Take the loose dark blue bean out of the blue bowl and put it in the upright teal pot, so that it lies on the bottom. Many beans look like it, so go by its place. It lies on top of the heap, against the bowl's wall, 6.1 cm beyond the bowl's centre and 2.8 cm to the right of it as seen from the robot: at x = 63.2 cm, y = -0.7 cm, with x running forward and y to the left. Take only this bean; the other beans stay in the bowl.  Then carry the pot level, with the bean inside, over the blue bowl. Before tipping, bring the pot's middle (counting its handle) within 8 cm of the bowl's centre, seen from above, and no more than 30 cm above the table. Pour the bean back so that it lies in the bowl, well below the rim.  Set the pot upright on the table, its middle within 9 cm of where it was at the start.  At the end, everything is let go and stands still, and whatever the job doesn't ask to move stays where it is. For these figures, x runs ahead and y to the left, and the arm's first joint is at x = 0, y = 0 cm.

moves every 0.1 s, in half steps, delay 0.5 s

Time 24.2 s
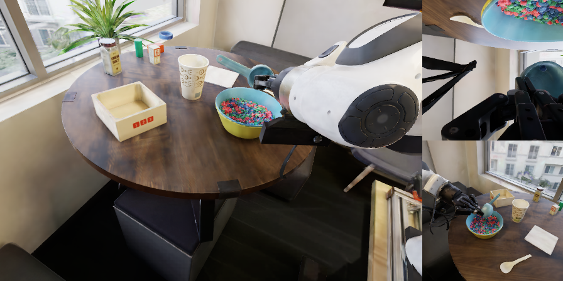C542 R543563377498531595400501497004e644477302

R470500495510494502497
R472492495507494503497
R472488495505494504497
R472490495503494503497
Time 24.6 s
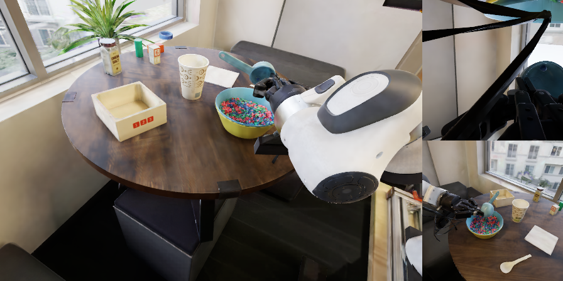C542 R544562378498504600400501498004e636479305

R476494495
R484500498
R489504500
R497504503
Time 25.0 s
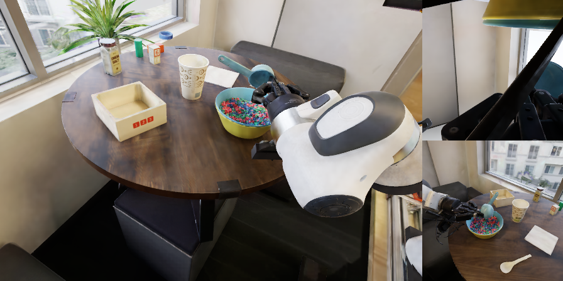C542 R543563378496500600400501496004e632480307

R499504504
hold
hold
hold
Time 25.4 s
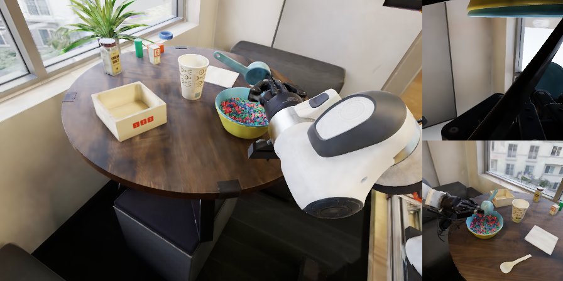C542 R541562377495499600400500495004e632480307

hold
hold
hold
hold
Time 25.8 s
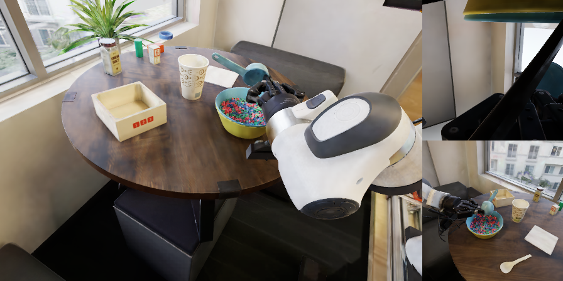C542 R540563377495499600400500495004e631480308

R502500501486500499497
R502502501471500497497
R503502499456500498497
R507494498448502495497
R510486495444500495497
R512486496442500495497
